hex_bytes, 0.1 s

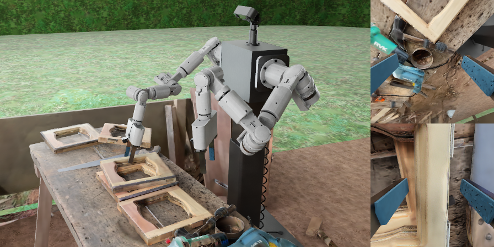R -281 854 1846, -25 96 -11, -38 1 93, 73. L 83 650 1354, 8 100 3, 36 -5 93, 94. Camera 913, 0 34 94, 100 0 0

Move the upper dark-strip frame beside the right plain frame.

7F780382A8008008003C2800800800800800800000
